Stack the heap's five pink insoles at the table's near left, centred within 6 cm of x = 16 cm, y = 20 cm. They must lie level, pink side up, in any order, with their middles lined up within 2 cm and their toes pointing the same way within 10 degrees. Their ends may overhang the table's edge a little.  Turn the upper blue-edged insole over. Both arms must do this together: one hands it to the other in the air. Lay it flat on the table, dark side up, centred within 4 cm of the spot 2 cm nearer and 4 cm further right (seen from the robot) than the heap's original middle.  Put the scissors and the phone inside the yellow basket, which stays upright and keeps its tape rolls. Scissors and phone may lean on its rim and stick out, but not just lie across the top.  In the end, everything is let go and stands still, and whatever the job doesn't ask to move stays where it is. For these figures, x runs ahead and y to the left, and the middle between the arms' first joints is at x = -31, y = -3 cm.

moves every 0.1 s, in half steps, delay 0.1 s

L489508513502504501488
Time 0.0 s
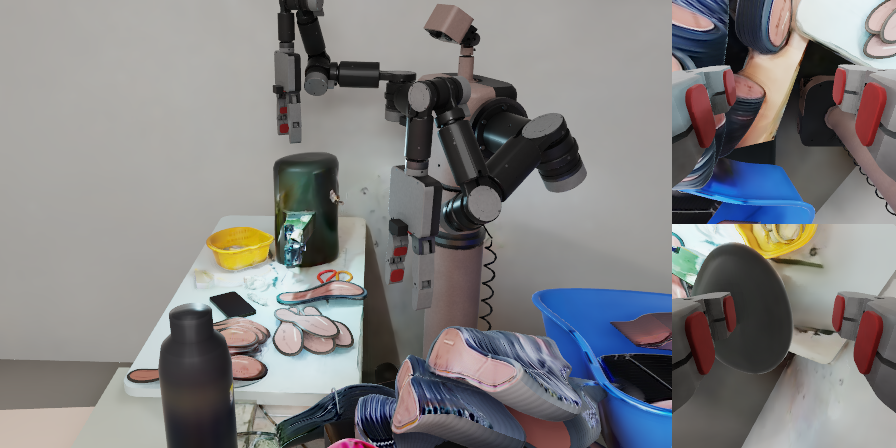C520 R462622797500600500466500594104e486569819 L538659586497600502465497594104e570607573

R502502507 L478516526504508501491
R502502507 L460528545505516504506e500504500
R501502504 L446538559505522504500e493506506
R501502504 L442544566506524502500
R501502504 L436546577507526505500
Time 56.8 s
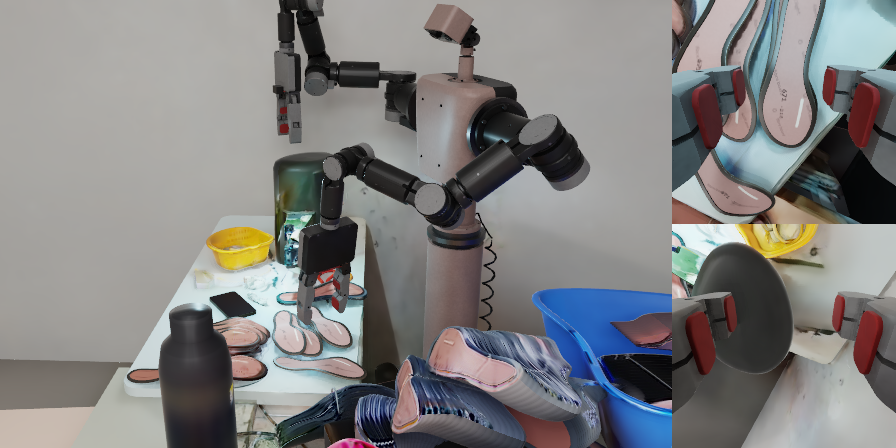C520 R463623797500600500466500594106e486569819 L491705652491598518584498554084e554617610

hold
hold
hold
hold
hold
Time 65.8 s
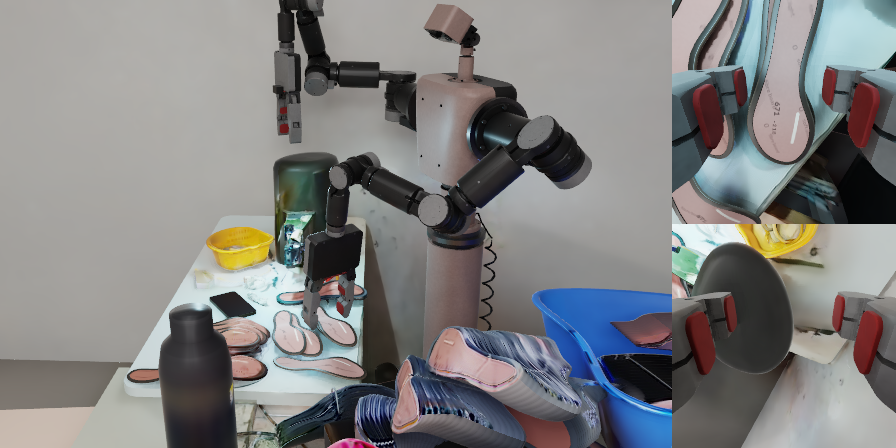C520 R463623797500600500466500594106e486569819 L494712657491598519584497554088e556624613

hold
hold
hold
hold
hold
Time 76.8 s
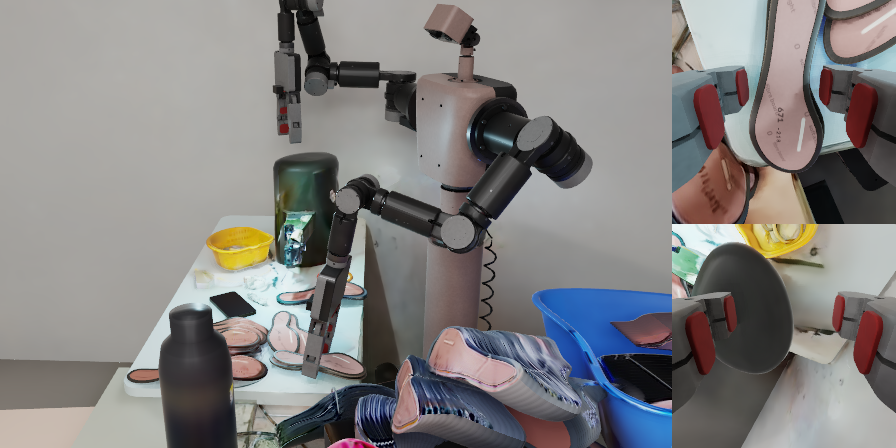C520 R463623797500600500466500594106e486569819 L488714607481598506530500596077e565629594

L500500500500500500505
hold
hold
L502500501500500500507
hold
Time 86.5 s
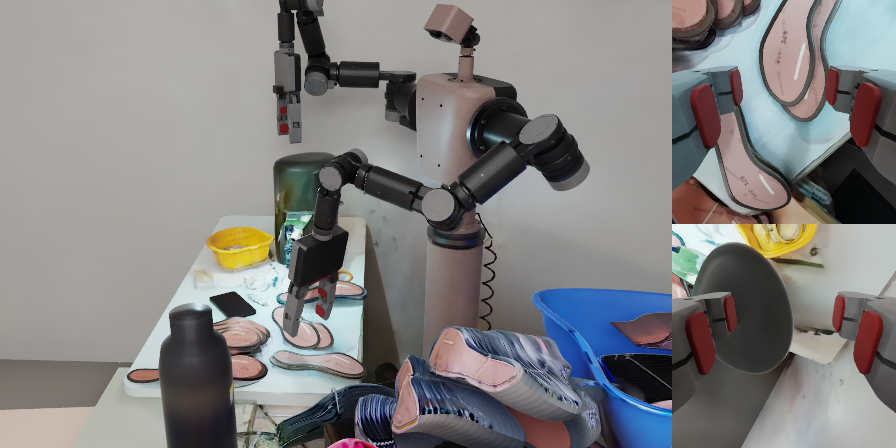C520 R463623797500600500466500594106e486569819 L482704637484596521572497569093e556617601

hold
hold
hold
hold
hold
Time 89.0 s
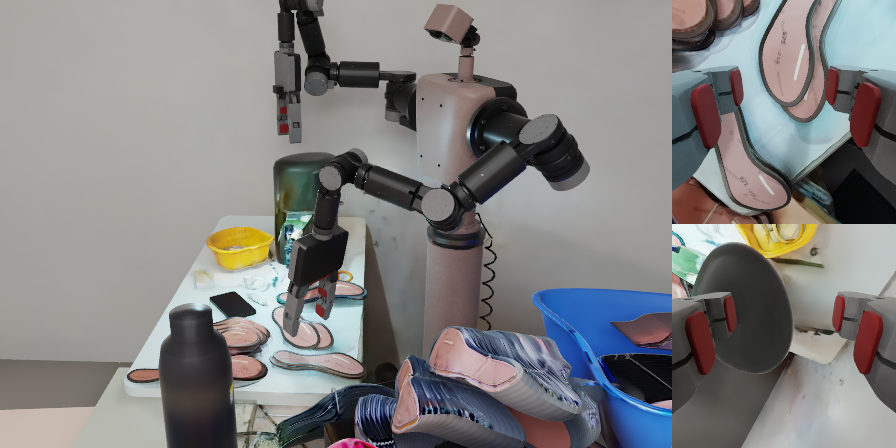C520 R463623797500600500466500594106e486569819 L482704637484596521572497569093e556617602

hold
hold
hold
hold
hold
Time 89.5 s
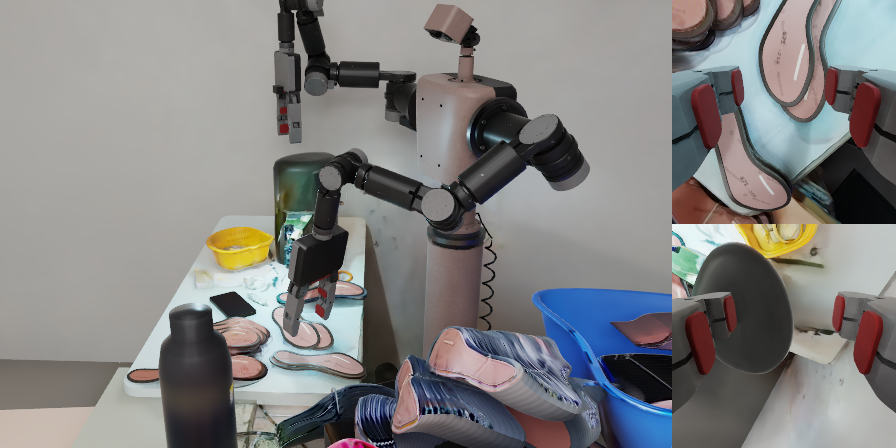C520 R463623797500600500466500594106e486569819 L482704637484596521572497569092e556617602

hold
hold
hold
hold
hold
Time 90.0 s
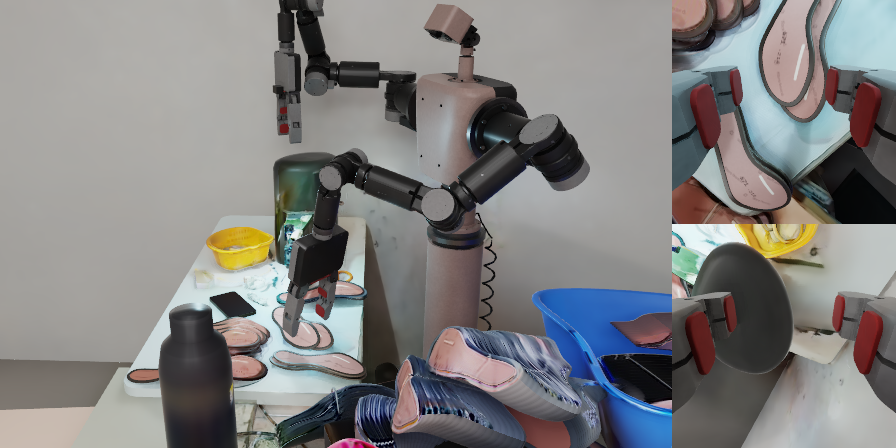C520 R463623797500600500466500594106e486569819 L482704637484596521572497569092e556617602

hold
hold
hold
hold
hold
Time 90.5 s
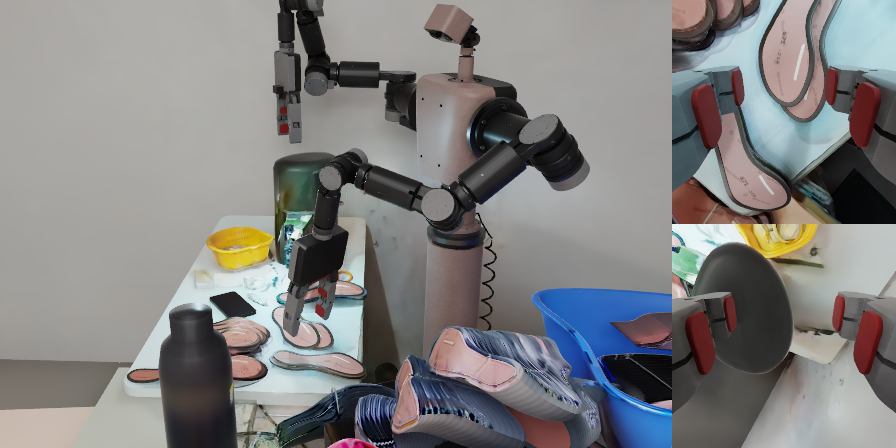C520 R463623797500600500466500594106e486569819 L482704637484596521572497569094e556617602

hold
hold
hold
hold
hold
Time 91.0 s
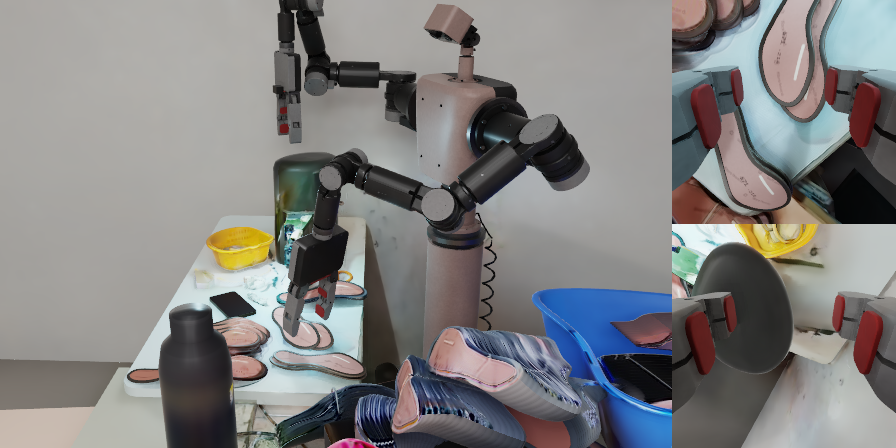C520 R463623797500600500466500594106e486569819 L482704637484596521572497569091e556617602

hold
hold
hold
hold
hold
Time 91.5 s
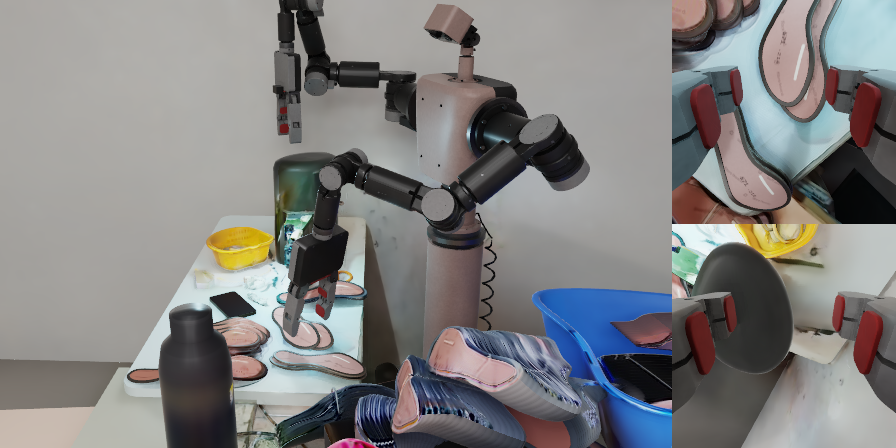C520 R463623797500600500466500594106e486569819 L482704637484596521572497569093e556617602

hold
hold
hold
hold
hold
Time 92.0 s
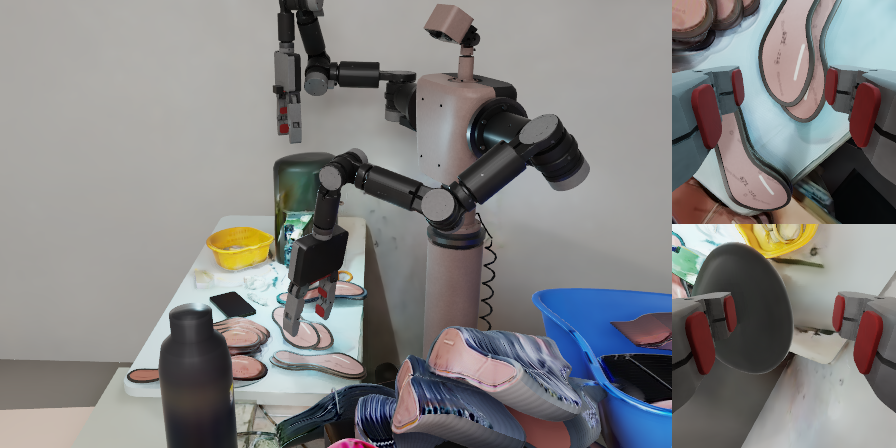C520 R463623797500600500466500594106e486569819 L482704637484596521572497569092e556617602

hold
hold
hold
hold
hold
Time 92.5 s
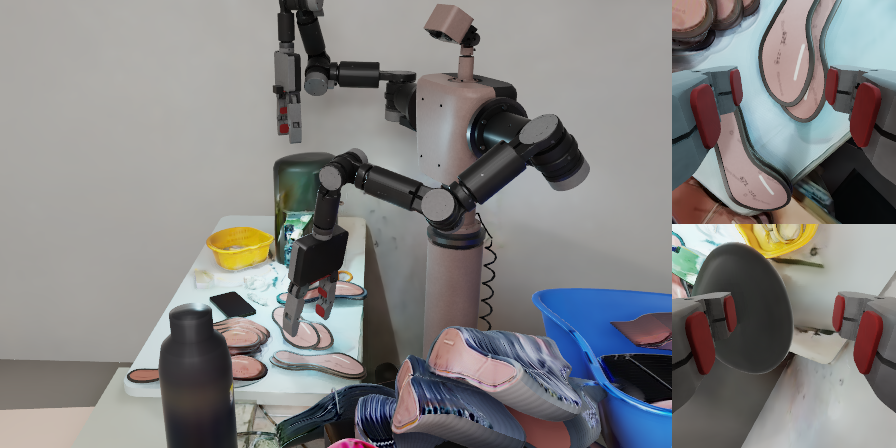C520 R463623797500600500466500594106e486569819 L482704637484596521572497569091e556617602

hold
hold
hold
hold
hold
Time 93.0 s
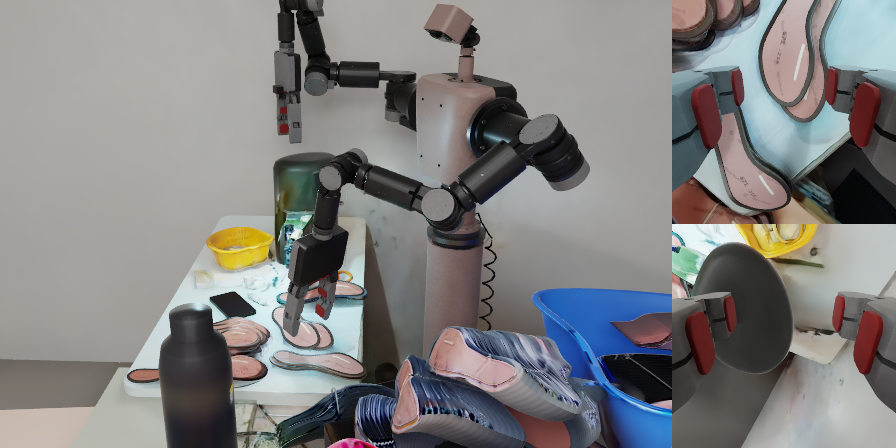C520 R463623797500600500466500594106e486569819 L482704637484596521572497569093e556617602

hold
hold
hold
hold
L490506516503500503515
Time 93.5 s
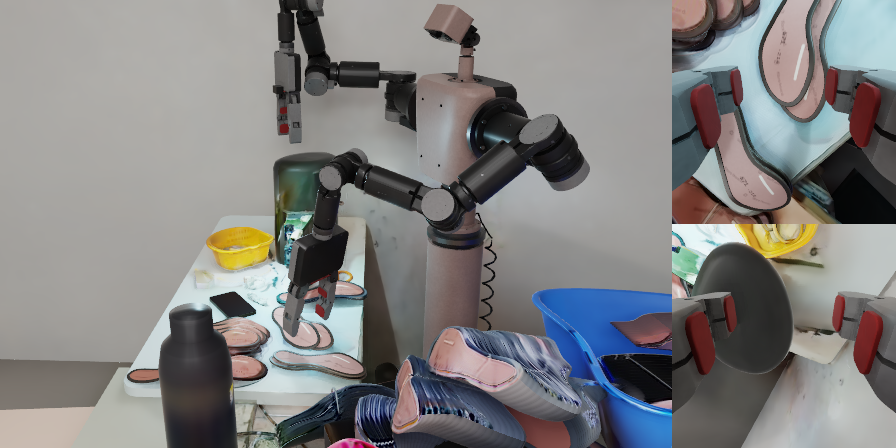C520 R463623797500600500466500594106e486569819 L482704637484596521572497569091e556617602

L481514529506502507517
L476522536508504507500
L472526541510504508500
L480530531505502504500
L489532517
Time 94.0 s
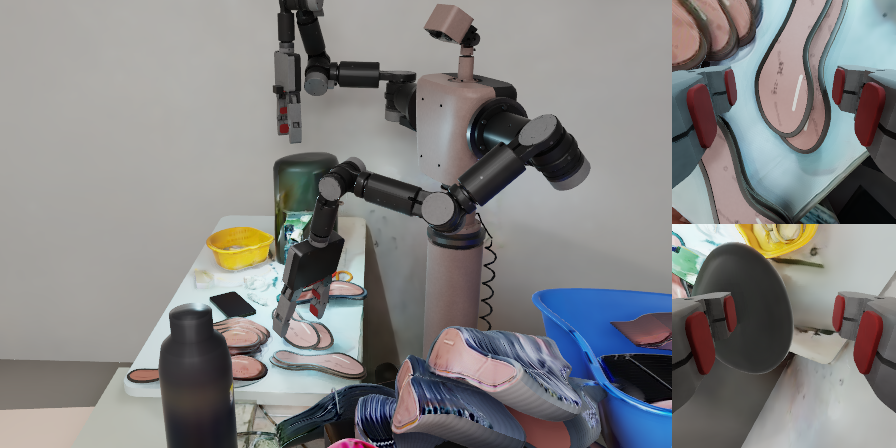C520 R463623797500600500466500594106e486569819 L475709645478594527574497567106e556619604

L494528511
L497524508
L498516506
L498512506
L499508504502500501493
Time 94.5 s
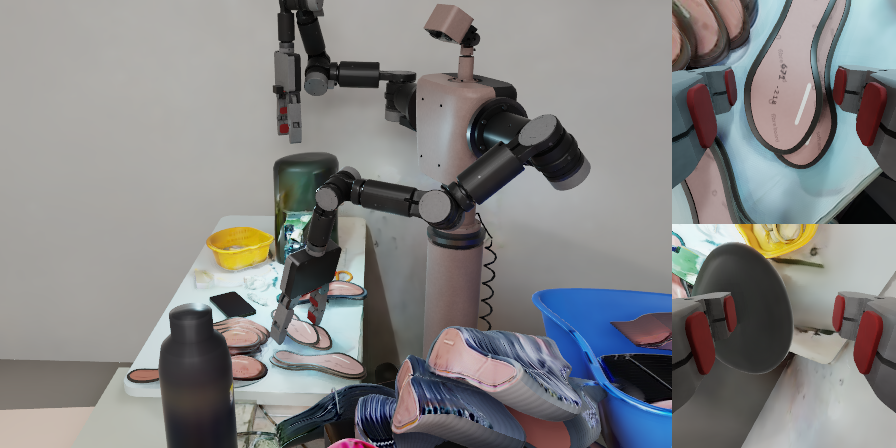C520 R463623797500600500466500594106e486569819 L474715647478594527574498567106e555619607

L500502500502500501493
hold
L500500500500500500505
hold
hold
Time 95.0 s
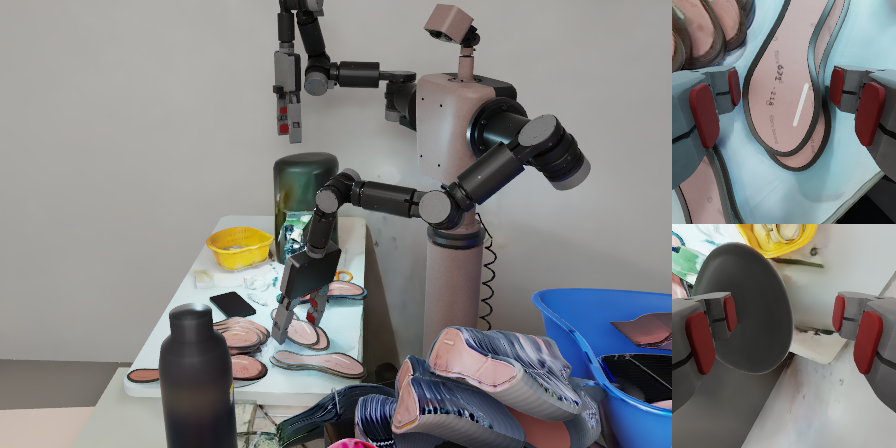C520 R463623797500600500466500594106e486569819 L474715648478593528574497567093e555620608

hold
hold
hold
hold
hold
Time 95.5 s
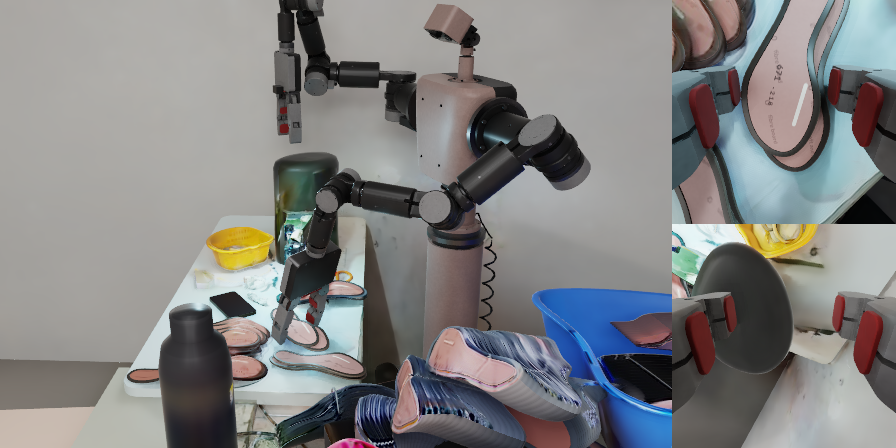C520 R463623797500600500466500594106e486569819 L474715648478593528574497567096e555620608

hold
hold
hold
hold
hold
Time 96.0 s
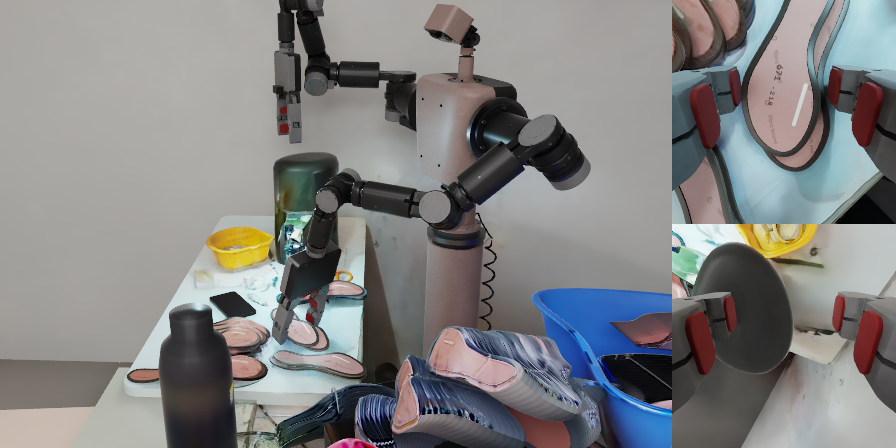C520 R463623797500600500466500594106e486569819 L474715648478593528574497567096e555620608

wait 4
L503500503500500500489
L505500504500500500489
L505500504
L505502504
L503502503
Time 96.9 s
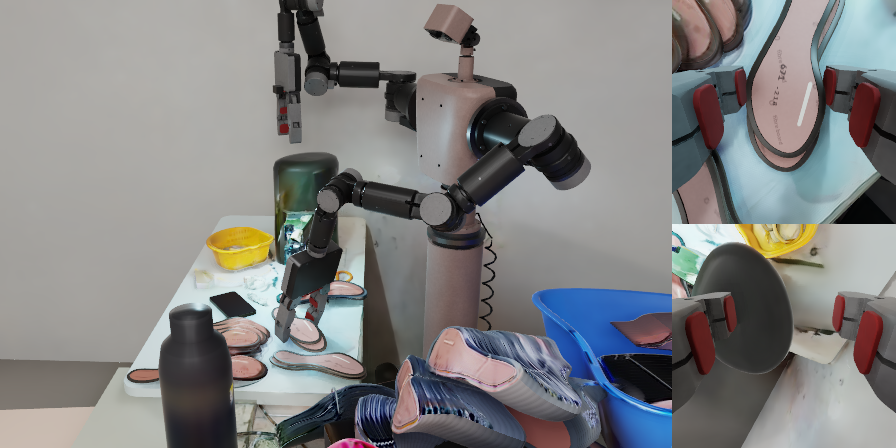C520 R463623797500600500466500594106e486569819 L475715649478593528574497567083e556621607

hold
hold
hold
L500498500500500500519
L500496500500500500519
L500496500500500500505
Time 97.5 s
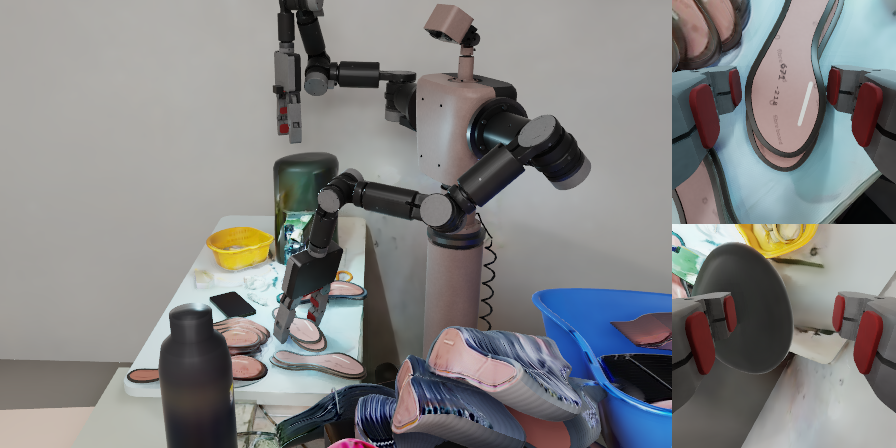C520 R463623797500600500466500594106e486569819 L475715649478593528574497567101e556621607

hold
hold
hold
hold
hold
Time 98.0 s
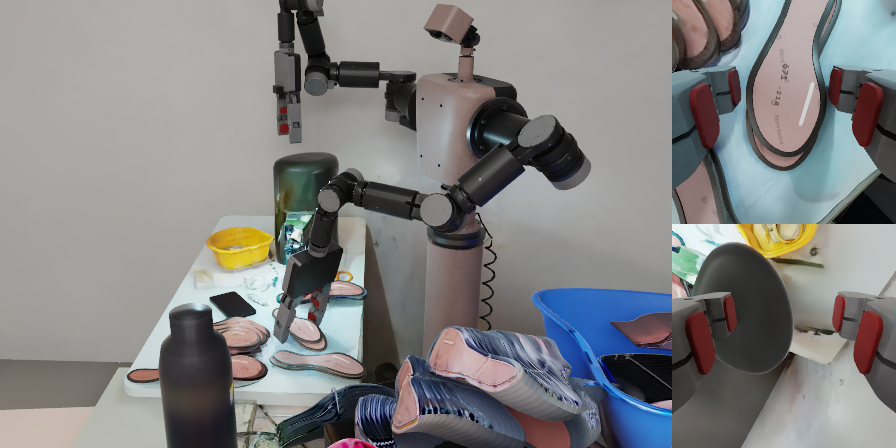C520 R463623797500600500466500594106e486569819 L475715649478593528574497567099e556621607

hold
hold
hold
hold
hold
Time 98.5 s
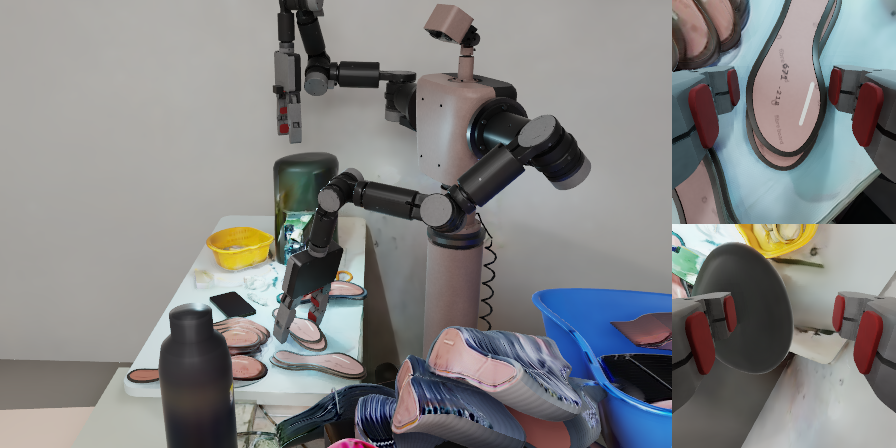C520 R463623797500600500466500594106e486569819 L475715649478593528574497567098e556621607

hold
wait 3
L500500500499496497500
L501498498497492497500
L500496500497492497500
L500498500497490497500
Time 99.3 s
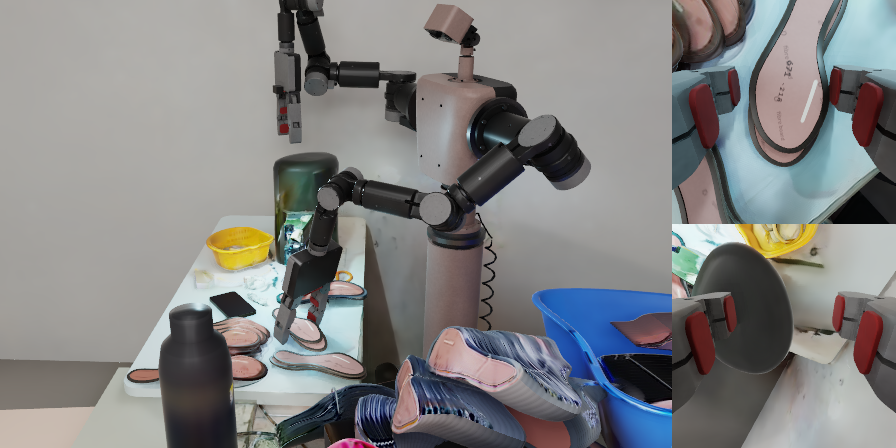C520 R463623797500600500466500594106e486569819 L475715648479594526571497570099e556621608

L503498499497490497500
L503498499499492497500
L500498500499492497500
L501500498497492497500
L500500500498496499473
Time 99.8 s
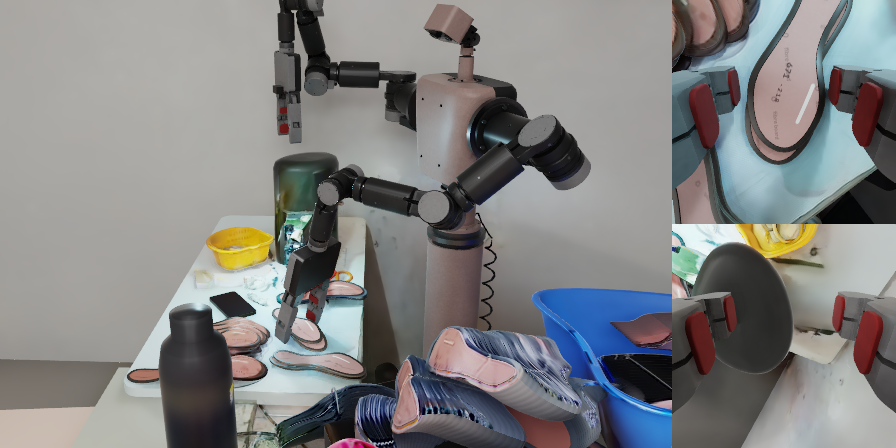C520 R463623797500600500466500594106e486569819 L475714648479595523565496575099e555620610

L500500500500498500473
L500500500500498500505
L500500500500498500507
hold
L501500498500500500510
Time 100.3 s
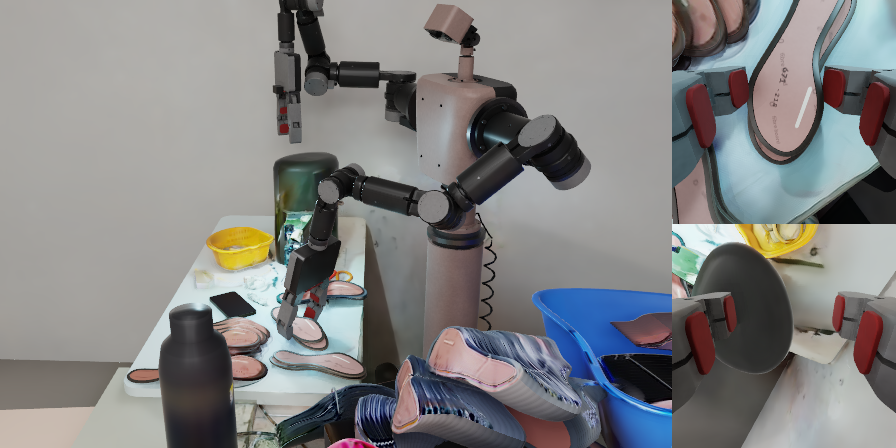C520 R463623797500600500466500594106e486569819 L475714649478595522565497576072e555620610

hold
hold
hold
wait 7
L499478502
L500456500
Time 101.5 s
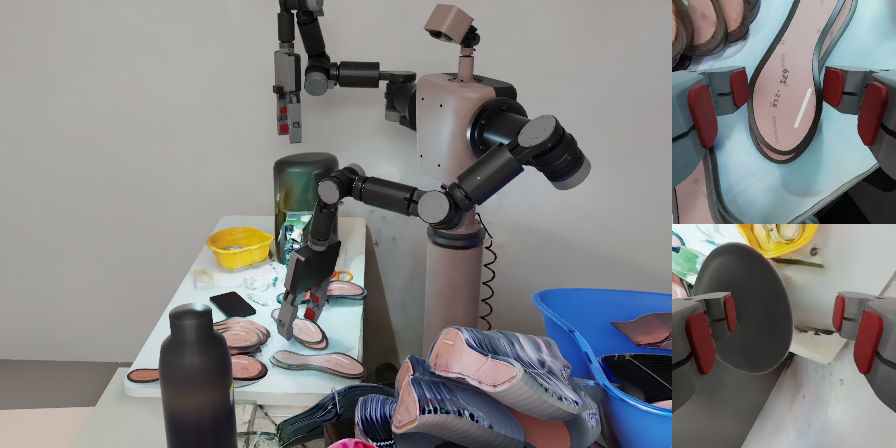C520 R463623797500600500466500594106e486569819 L476713649479595522565497576070e555620610

L498452499
L496456501
L497476501
L497494501e496490494
Le498490495
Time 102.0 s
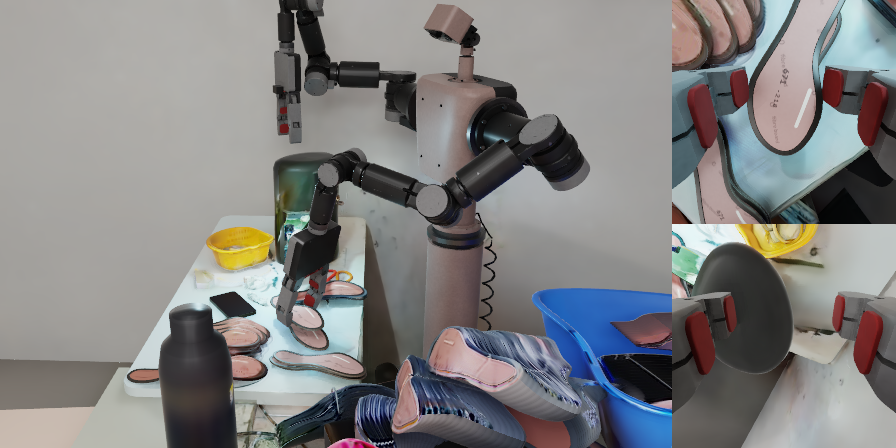C520 R463623797500600500466500594106e486569819 L476704649479595523565496576070e554617609

hold
hold
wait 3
L507494486500494500500
L515488471499488502500
L522478453499480504500
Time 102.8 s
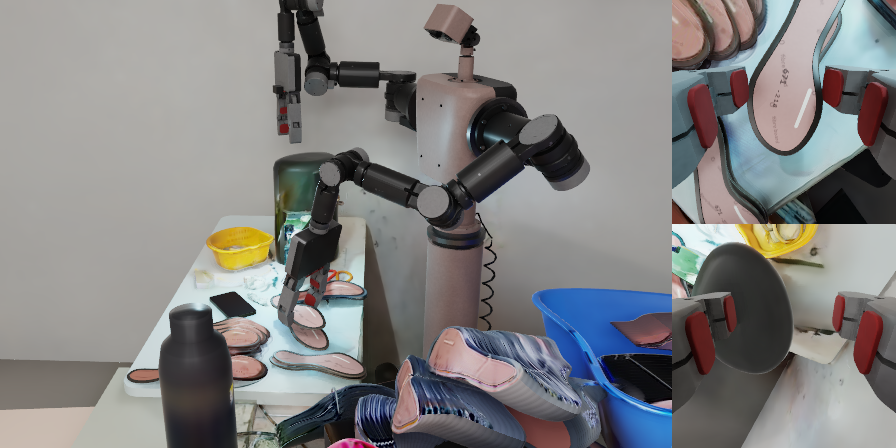C520 R463623797500600500466500594106e486569819 L477702646477595521561497579070e556619605

L532474435499472504500
L538478420499466504500
L542480420501464504500
L542490415500464506500
L546502410498464506500
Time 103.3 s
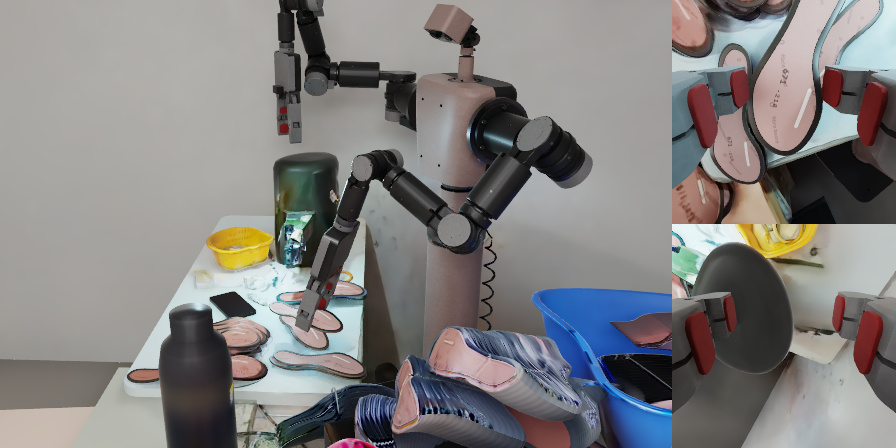C520 R463623797500600500466500594106e486569819 L487696625468594511533500594070e567631593

L545512412497464503500
L543518418499464504500
L536522436501472504500
L528526453501478503500
L518538473500488500500
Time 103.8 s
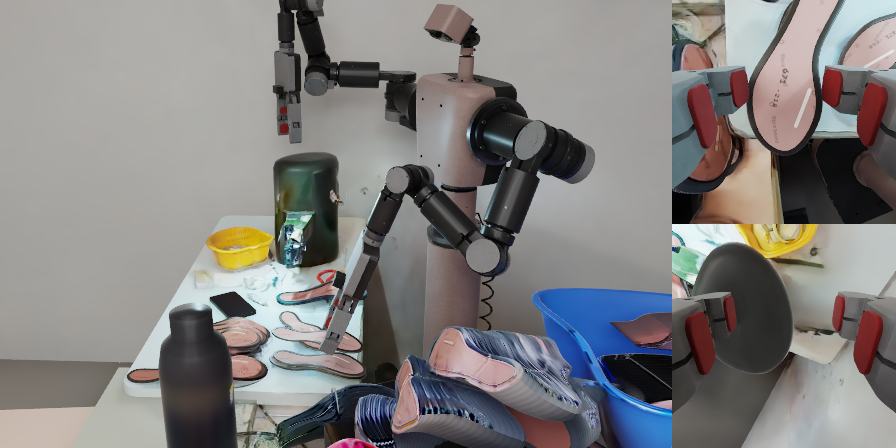C520 R463623797500600500466500594106e486569819 L497701605463593500504502600070e580640587

L508548490
L505540498
L503526499
L503520499
L503516499
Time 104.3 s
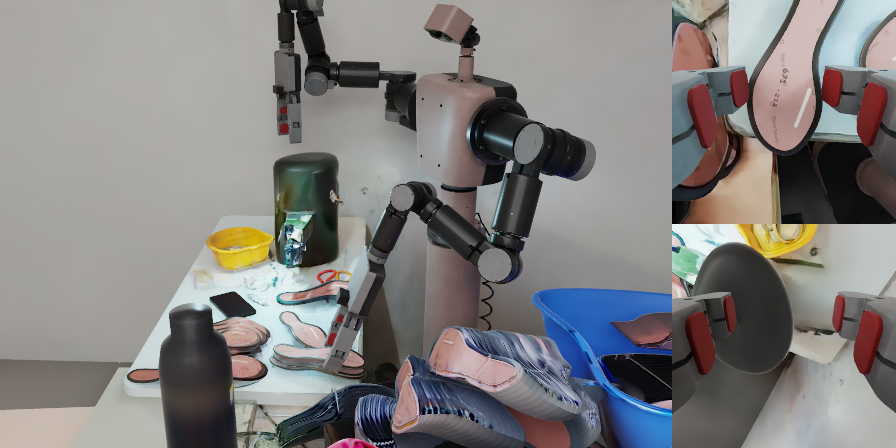C520 R463623797500600500466500594106e486569819 L497709604462593500502501600070e585644587

L502508501500498500528
L500502500500498500528
L500500500500500500508
hold
hold
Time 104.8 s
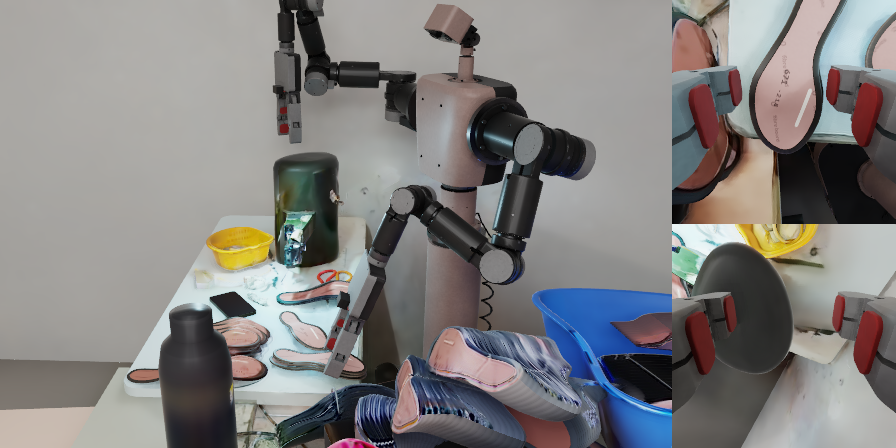C520 R463623797500600500466500594106e486569819 L497710603462593499502502600093e586645587

hold
hold
hold
hold
hold
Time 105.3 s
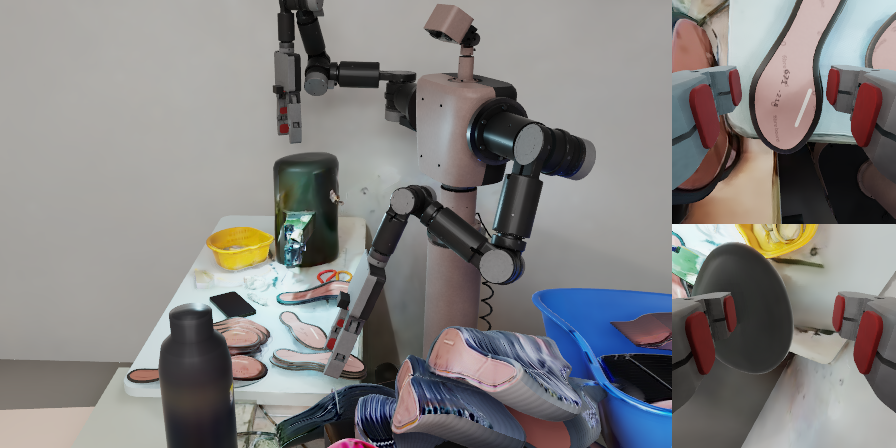C520 R463623797500600500466500594106e486569819 L497710603462593499502502600093e586645587

hold
hold
hold
hold
hold
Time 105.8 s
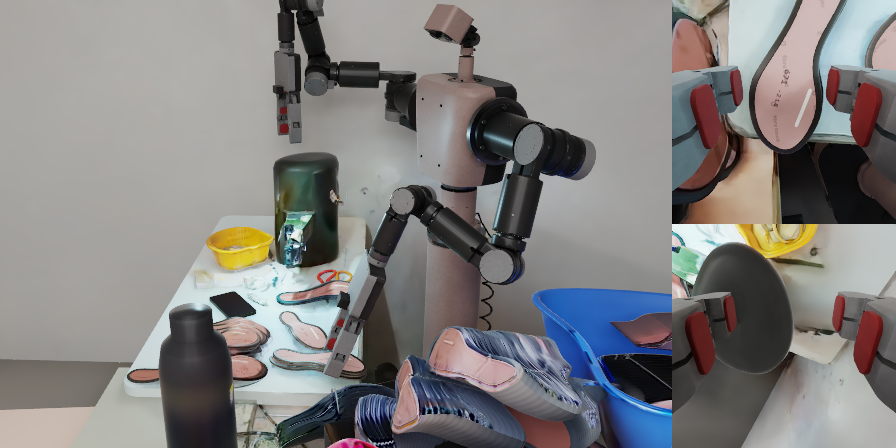C520 R463623797500600500466500594106e486569819 L497710603462593499502502600095e586645587

hold
hold
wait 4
L508480501
L516460502
L513450511500506500500
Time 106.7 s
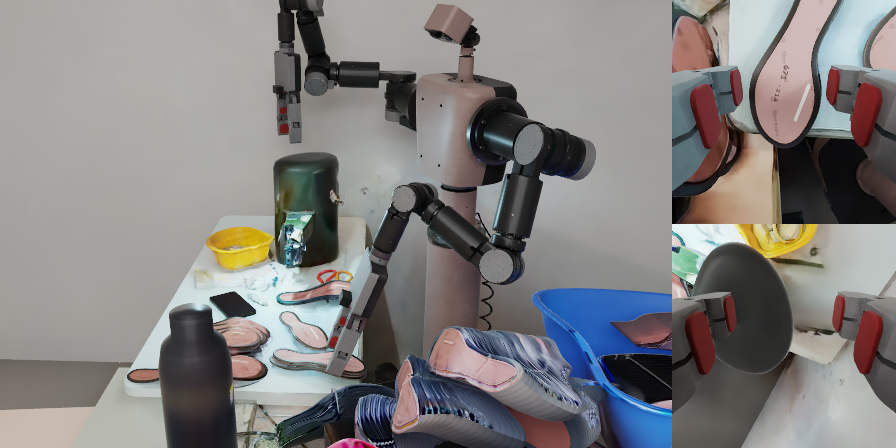C520 R463623797500600500466500594106e486569819 L500707604463593499502502600094e584643587

L507446522500510500500
L486466544499522496500
L470486566498536493500e448458502
L462494574499542491500e442452507
L454492579499544491500
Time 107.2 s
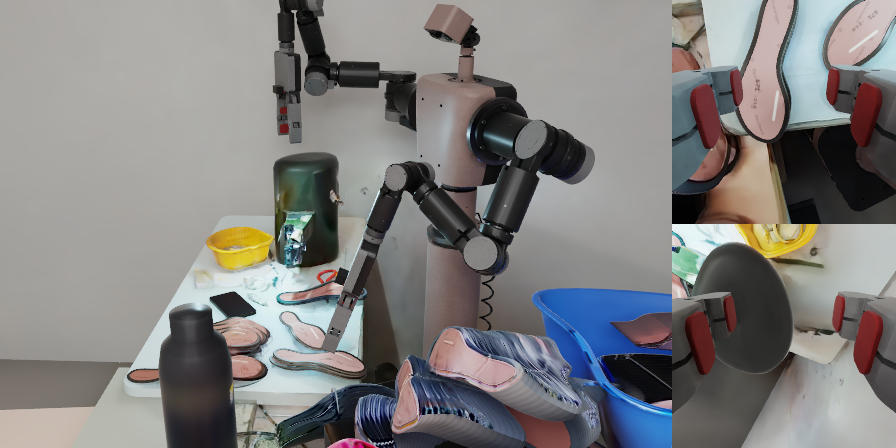C520 R463623797500600500466500594106e486569819 L496700616469595507527502596094e573635589

L455492583499544491500
L458494585499546491500
L457492582501544492500
L460494575499540491500
L474508548498526493500
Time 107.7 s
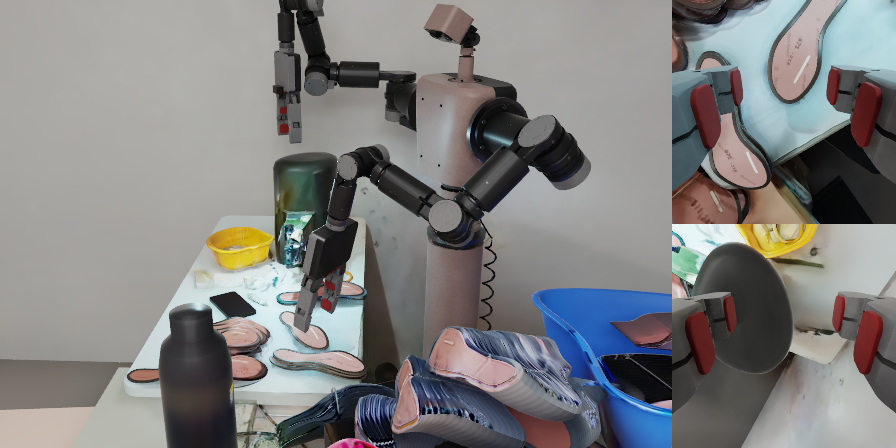C520 R463623797500600500466500594106e486569819 L485699638483597517565498576094e558620598

L481510536499516496500
L491522518501508498500
L496530505
L500520500
L502506501
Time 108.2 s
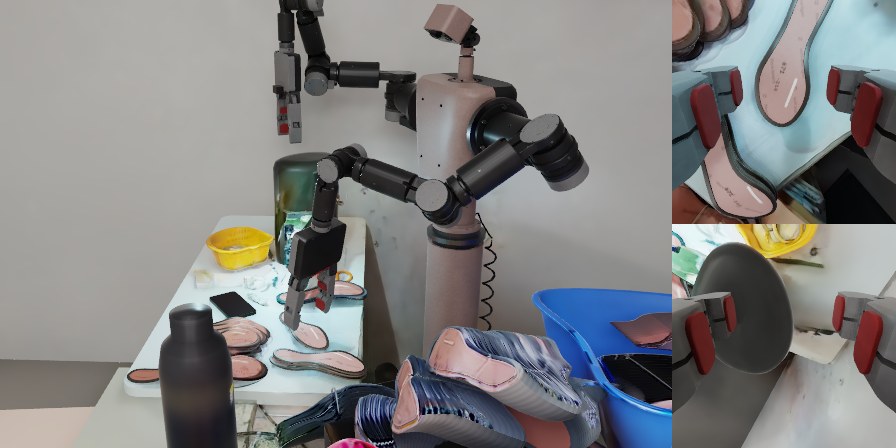C520 R463623797500600500466500594106e486569819 L482704643486597519570496571094e553614606

hold
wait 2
L496516501
L493534502
L497540503
L495540507
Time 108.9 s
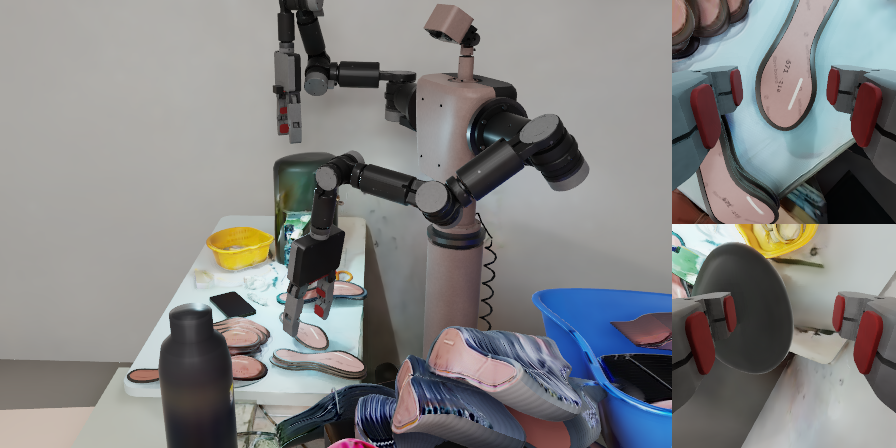C520 R463623797500600500466500594106e486569819 L481709643485597519570497571094e553615607

L496530505
L499520504
L499516504
L499512502
L500506500500502500477
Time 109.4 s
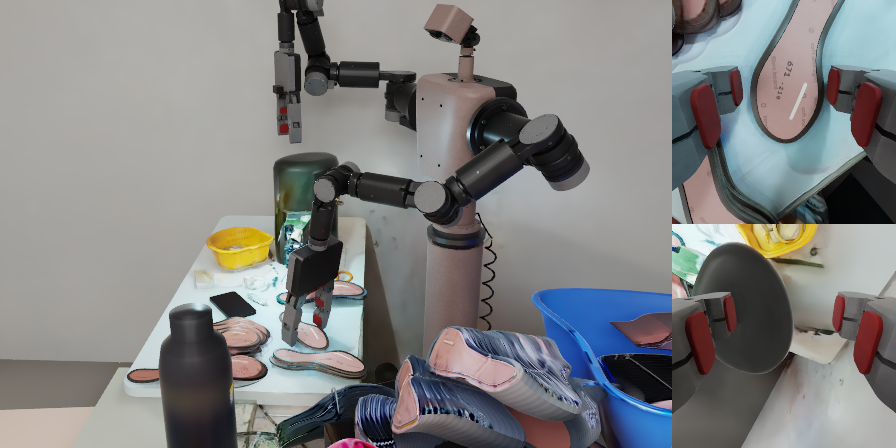C520 R463623797500600500466500594106e486569819 L480715644485597519570497571094e553615610

L500502500500502500477
hold
L499500502500500500507
hold
L500500500500500500511
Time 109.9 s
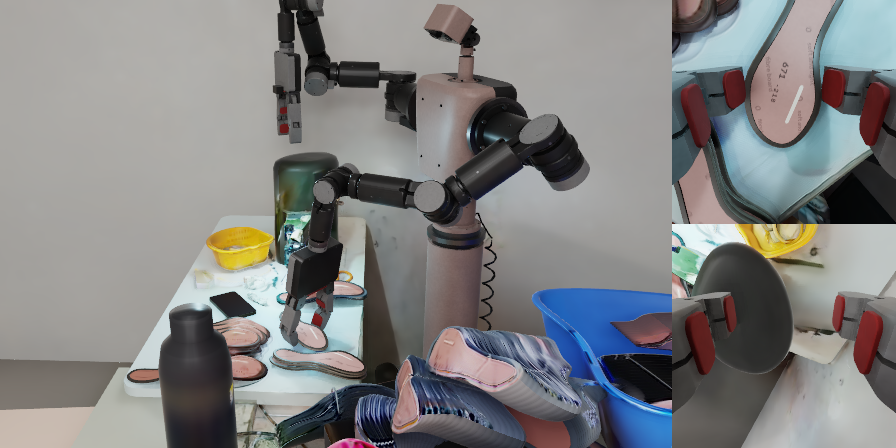C520 R463623797500600500466500594106e486569819 L480716644486597519571497571072e553615610

hold
L500500500500500500505
L500500500500500500506
L500500500500500500506
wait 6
L502478501
L500458500
